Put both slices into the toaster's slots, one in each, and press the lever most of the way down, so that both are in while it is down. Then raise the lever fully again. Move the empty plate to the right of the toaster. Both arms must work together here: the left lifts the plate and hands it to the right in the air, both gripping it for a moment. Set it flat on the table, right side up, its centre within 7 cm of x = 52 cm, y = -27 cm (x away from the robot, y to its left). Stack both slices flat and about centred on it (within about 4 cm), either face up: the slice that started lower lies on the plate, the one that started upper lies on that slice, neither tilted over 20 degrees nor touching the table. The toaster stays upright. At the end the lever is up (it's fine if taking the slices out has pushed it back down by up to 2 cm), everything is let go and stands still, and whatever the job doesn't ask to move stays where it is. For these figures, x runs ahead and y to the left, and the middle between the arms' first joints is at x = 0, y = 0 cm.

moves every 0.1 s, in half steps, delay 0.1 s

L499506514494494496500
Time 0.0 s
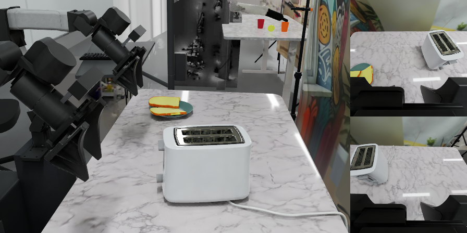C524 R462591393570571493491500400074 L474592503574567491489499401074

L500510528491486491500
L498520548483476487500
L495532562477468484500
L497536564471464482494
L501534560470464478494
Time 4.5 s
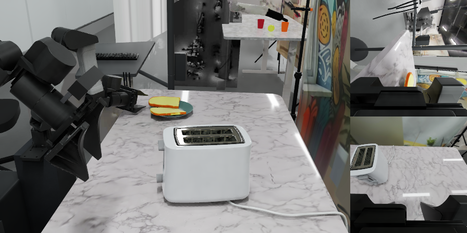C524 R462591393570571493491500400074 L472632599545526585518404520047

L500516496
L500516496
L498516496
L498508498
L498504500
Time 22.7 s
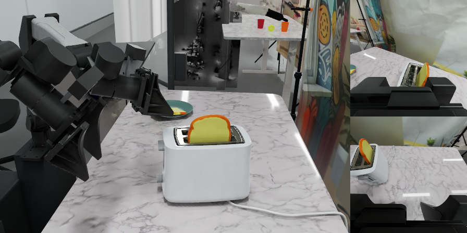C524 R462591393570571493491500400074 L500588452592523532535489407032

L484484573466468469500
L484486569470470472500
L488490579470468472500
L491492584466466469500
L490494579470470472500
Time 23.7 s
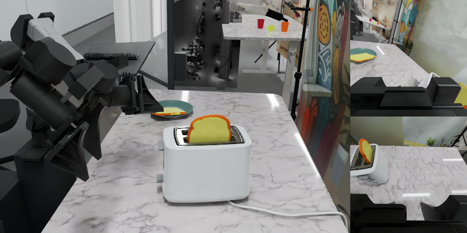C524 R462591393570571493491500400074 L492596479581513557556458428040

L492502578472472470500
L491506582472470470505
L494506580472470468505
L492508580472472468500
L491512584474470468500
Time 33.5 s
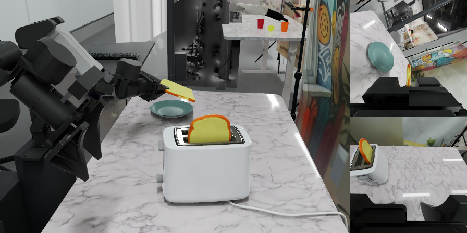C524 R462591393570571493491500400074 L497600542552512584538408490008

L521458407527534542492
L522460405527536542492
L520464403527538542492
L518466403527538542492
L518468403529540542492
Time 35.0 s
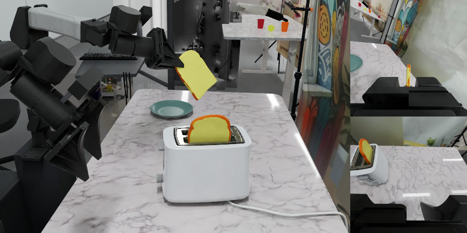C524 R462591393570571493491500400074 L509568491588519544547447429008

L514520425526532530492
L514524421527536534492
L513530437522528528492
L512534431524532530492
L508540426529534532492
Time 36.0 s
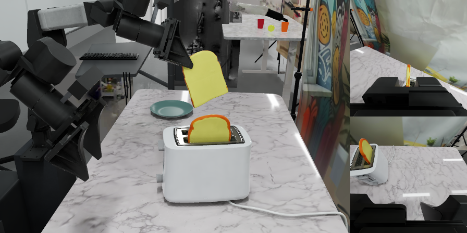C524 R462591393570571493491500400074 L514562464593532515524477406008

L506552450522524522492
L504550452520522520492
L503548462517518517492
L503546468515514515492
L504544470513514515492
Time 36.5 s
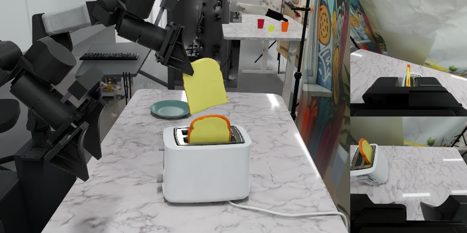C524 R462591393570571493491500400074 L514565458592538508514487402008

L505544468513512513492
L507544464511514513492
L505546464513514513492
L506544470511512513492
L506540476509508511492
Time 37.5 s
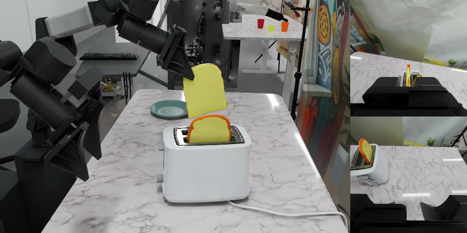C524 R462591393570571493491500400074 L514567454591542504507494400008

L503526490504502506492
L500510498
L498496502
L500492502
L500492502
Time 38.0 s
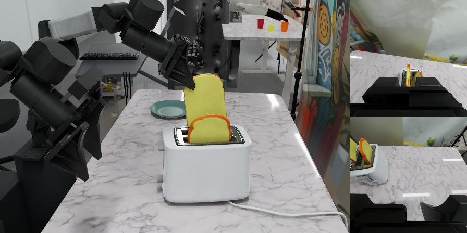C524 R462591393570571493491500400074 L514572452589545504506497400008

L500492502
L500492502
L500492502
L500492502
L500494502
L500494502
L500494502
L504508502498500502492
L508522503500498506492
L512544501499498512492
L516564499499498516492
L516566501501498516492
L517576509497498518493
L515576513493498515492
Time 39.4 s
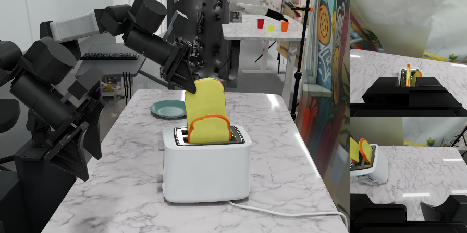C524 R462591393570571493491500400074 L515575451588548503505496400008

L513574515489498515493
L511554513487498509493
L509522507484500501492
L510500505482500495492
L508492505482500495492
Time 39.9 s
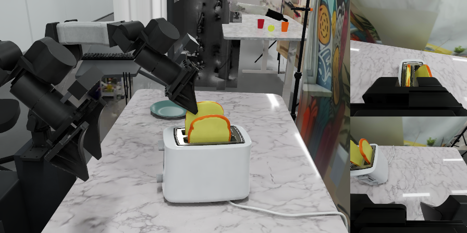C524 R462591393570571493491500400074 L516590453582557502506495400008

L509490507483498493492
L509496509484498495492
L507502509488498497514
L507504507490498497500
L506500504492496495517
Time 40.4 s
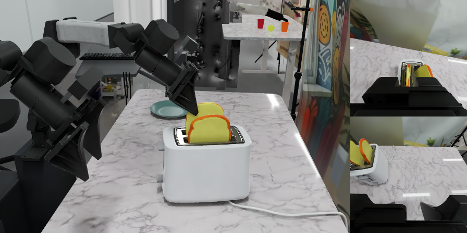C524 R462591393570571493491500400074 L516591454582557498505489401016

L504498504494496498500
L504494506494496498500
L504492506494498498500
L502492506
L502492506
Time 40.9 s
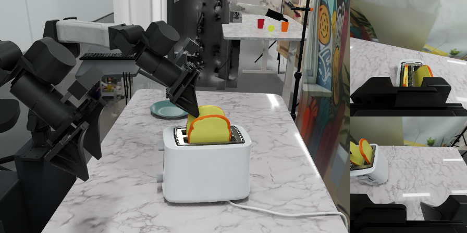C524 R462591393570571493491500400074 L517591453583556497506487401024

L501494508
L501498508
L502502504
L500506500
L498506498
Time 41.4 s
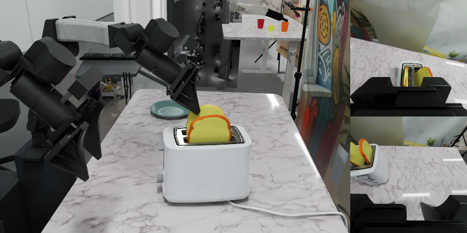C524 R462591393570571493491500400074 L517590454584555497507485401024

L498506498
L498506498
hold
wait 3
R504502506492496497500 L482492499
R509506515487492493500 L464484499
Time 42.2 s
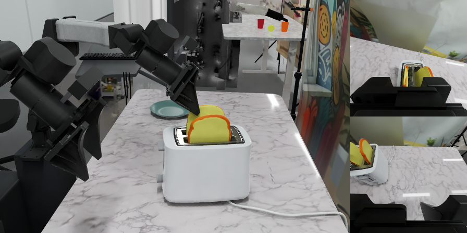C524 R462591393570571493491500400074 L517590454583555497507485401024

R516510527475486488491 L443472505498496500500
R520512532467482485491 L429456506494492496500
R526508528461482481493 L433468531487482493500
R530502522460484477500 L445488560479472492500
R525496510466490479500 L469504560481472492500
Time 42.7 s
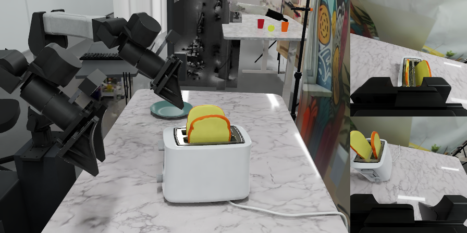C524 R464595401574566493503486401061 L505586456584555497509480402024

R525492508470492479496 L488512569479472490500
R525488508470492479494 L498512574477470488500
R523492512470490479500 L493514584475470486500
R521496516469488481496 L493508584473470484500
R521496516469490481494 L494504578471472482500
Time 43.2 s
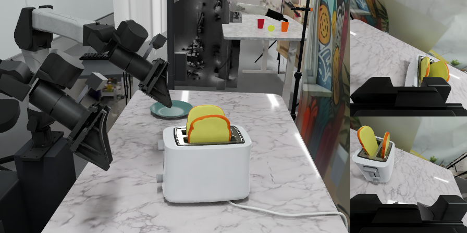C524 R468596406581558489510469405052 L498592472584553505526469408024

R521494516467490481500 L494506574471474482500
R517492509475492484500 L500500548477482486500
R517494511475492486494 L500504548479484486500
R519498514473492486494 L500508552477482486500
R520502522471490486500 L490520569475478486500
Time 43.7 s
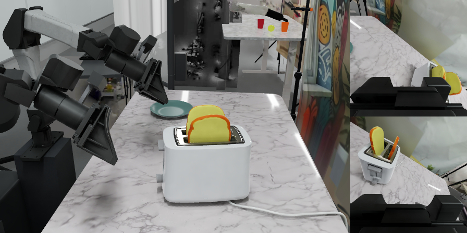C524 R470596410586549488514454412043 L496595486587548512536454419024

R520510524469488485496 L488522579473476486500
R520512522467490485495 L490520575473476486500
R520510522467490485500 L492516570473478484500
R522506524467490485496 L495514568473478484500
R522504524467488483495 L493518568471478484500
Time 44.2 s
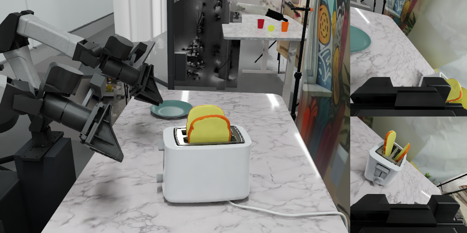C524 R473598417591540489518439423036 L491602504587545521547441434024

R520504524469490483500 L491518567473478484500
R518504524467488483496 L489520567473478484500
R520504526467488483494 L489520567473478484500
R518502526469490483500 L491518565475478484500
R518502528469490483500 L491518565475478482500
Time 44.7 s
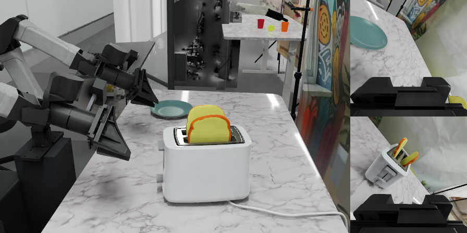C524 R476600423595531492519425436028 L487608520585543529552429453024

R516502527467488483500 L489520565473478482500
R514502527469488483500 L487520565475480482500
R514502525469488483500 L486520569475480482500
R514502527469490483500 L489520567475480482500
R514502529469490483500 L488524571475480484500
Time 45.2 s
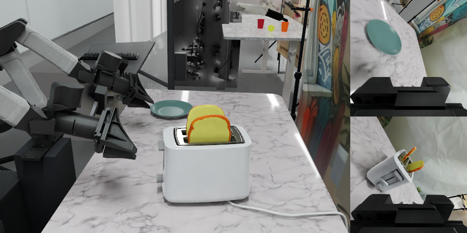C524 R479601429598522497517414452028 L482614535583541538552419474024

R512502529469488483500 L488532571475480486500
R510502527469488485500 L484538571475482486500
R510502527469488485500 L484538569475482486500
R508500523477490488500 L492524548481488486500
R506502525477490488500 L494520548483488487500
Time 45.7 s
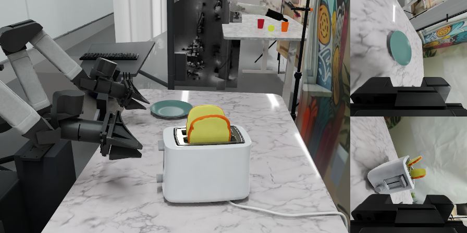C524 R481602434599514501513406468028 L477622552579542545549413496024

R506504529475488488500 L494520556483488485500
R507508533471486488500 L488532571479482484500
R506510527475488490500 L490532555483486489500
R504508526477488490500 L498528544483488489500
R504504526477488490500 L507518539485490487500
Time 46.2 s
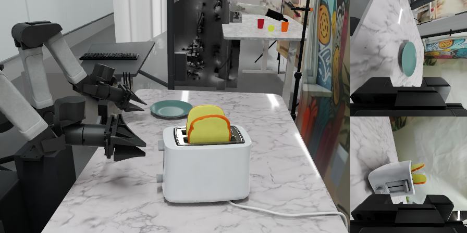C524 R483603439600508505509402482028 L474627563576542549542410512024

R504506528477488490500 L508520545485488487500
R504508526479488492500 L509516543487488489500
R502508522483490493500 L513506539491490489500
R502506520485492493500 L519496536497494490500
R500504520487492493500 L524496530501498492500
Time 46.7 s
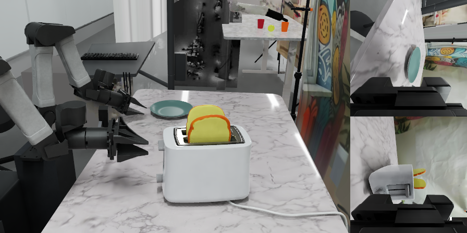C524 R484604442599504510505400493028 L474632569574544551537410523024

R501506518486492495500 L524502526
R501506518488492495500 L522506522
R501506518488492495500 L522508522
R501510516488494497500 L520508520
R501508514490494497500 L519506516
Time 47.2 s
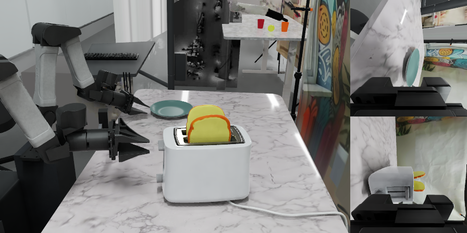C524 R485604444599502513502400498028 L476633572575542551535409523024

R499508512494496498500 L513504511
R499506512496496500500 L511502511
R499508510 L509504511
R499508510 L509504511
R499508508 L509504511
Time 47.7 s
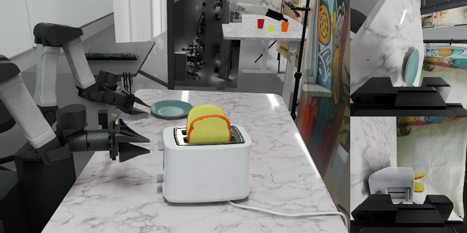C524 R485604445599502514501400500028 L477633572575542551535409523024

R500506506 L509504509
L506502504
hold
hold
hold
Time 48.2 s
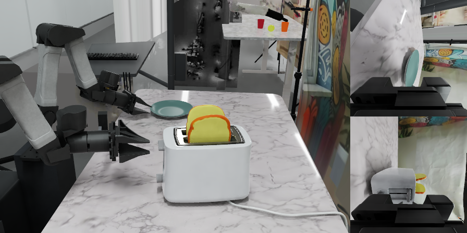C524 R485605446599502515502400502028 L478634574575541551534409523024

R516496501
R530494502500500498500
R542492501
R544494502
R533506493498502500491
R523520490498502502491
R513538491
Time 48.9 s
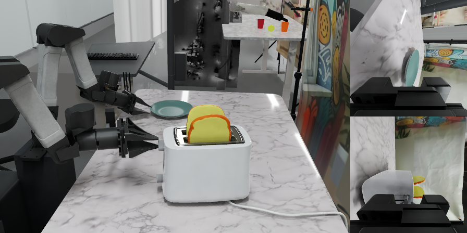C524 R490605448599500516500400501019 L478634574575542551534409523024

R511536491
R509546491
R507558489
R507552489497502508500
R507550489497502508500
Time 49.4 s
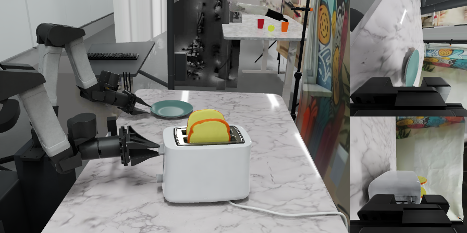C524 R491610448599497517497400500020 L478634574575542551534409523024

R505546488497502508500
R505548488497502510500
R505550488495502510500
R505542488495502510500
R505544488495504510500
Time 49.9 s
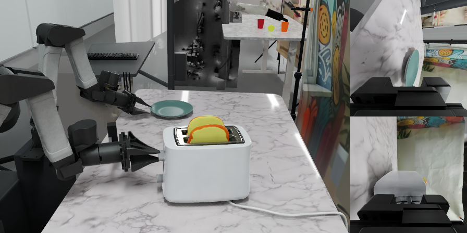C524 R491614448598496517496400500020 L478634574575541551534409523024

R507544489495504510500
R507546489495504510500
R505544488495504512500
R505536486495504512500
R505530486497504512500
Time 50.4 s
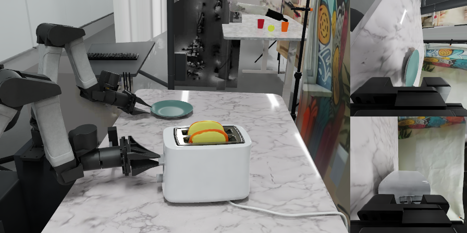C524 R491617449598496517496400500020 L478634574575541551534409523024

R505530488497504512500
R505530488497504512500
R505530488495504510500
R505530488495502510500
R505528488497502510500
R503520490497502508500
R503514492500502506500
R500508494
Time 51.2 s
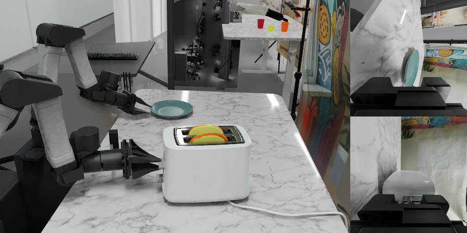C524 R492620448599500517499400502020 L478634574575541551534409523024

R500504494
R500500496
R498498498
R498496498
R498496498
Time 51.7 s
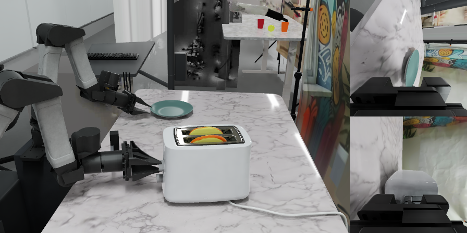C524 R492621448599502517501400502020 L478634574575541551534409523024

R498496500
R498496500
R498496500
R498496500
R498496500
R498484498
R498474498
R498456498
R498438496
R498420498
R500406502503498492500
R500406504503498492500
R502392504505498486500
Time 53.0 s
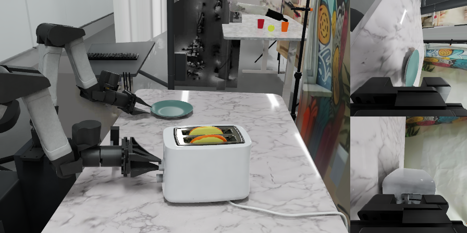C524 R491618446599509514508400505020 L478634574575541551534409523024

R502390504507498483500
R504390506510498477500
R504396506510498475500
R506400506512498473500
R505400508512498473500
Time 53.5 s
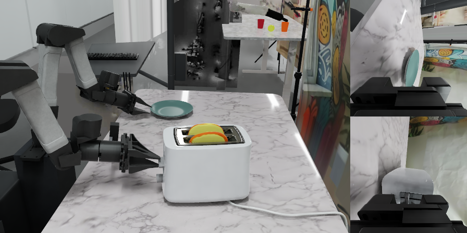C524 R491616446598514514513401507020 L478634574575541551534409523024

R505400508512498473500
R505400508512498473500
R505400508512498473500
R505404508512498473500
R505416508510498475500
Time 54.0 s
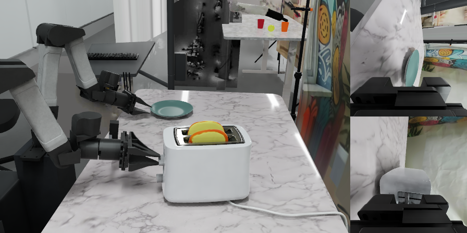C524 R491613446598512514511401506020 L478634574575541551534409523024

R505434508510498479500
R505452508507498483500
R503468508507496489500
R501480508505496492500
R502490506502496496500
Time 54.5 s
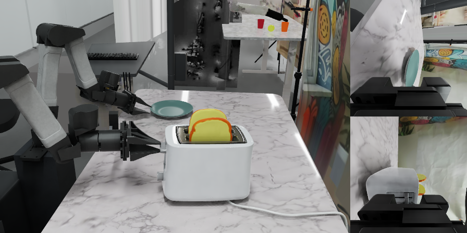C524 R492605446599503513503400503020 L478634574575541551534409523024

R502496506
R502500506
R500502506
R500504506
R500504504
R500504504
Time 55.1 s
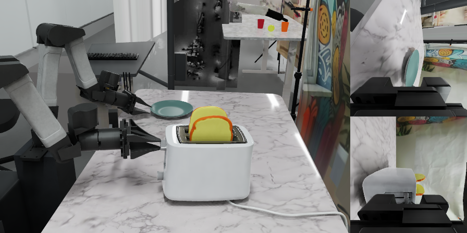C524 R492603446599501514501400502020 L478634574575541551534409523024

R500504504
R500506502
R500506502
R500506500
R500508500 L504502502
R500510500 L508502503
R496514500500500502508 L513506507
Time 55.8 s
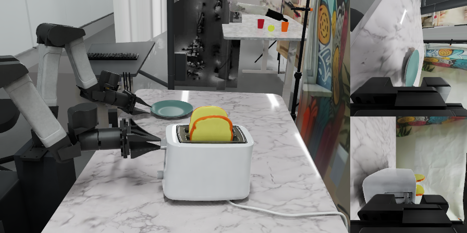C524 R492603446599501515500400502020 L479634574575542551534409523024

R494516500500500502508 L519508510
R474518498 L523512510
R454522492 L527512510
R447522488 L525510510
R445522488500504504500 L523506510
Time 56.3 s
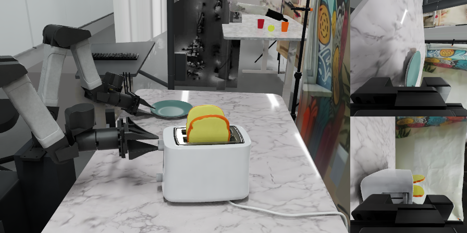C524 R489602447599498517498400500028 L482637576575542551535409524024

R463536485495506510500 L519504508
R476564480488510519500 L518502505
R486582479486510525500 L512502501
R488586479484510527500 L510500499
R487586481484510527500 L506498496500500498492
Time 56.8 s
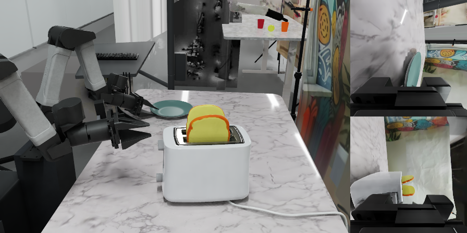C524 R485594448598489519489401494028 L485638578575542551535409524024

R489586481484510527500 L506498496500500498492
R491578485486508525500 L504498496
R497566492488506521500 L504498496500500498505
R498554496491502517500 L504498496
R500540500493500513500 L502498498
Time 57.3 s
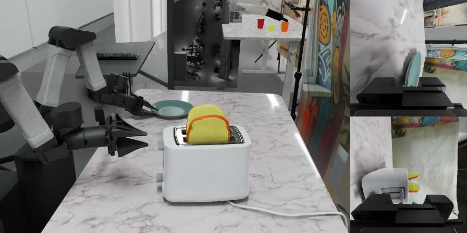C524 R483601445599496515496400499028 L485638578575542551535409524016

R500526500495500508500
R502510502
L502496500500500498494
R502496502 L502496500500500498494
R502492502 L502496500500500498494
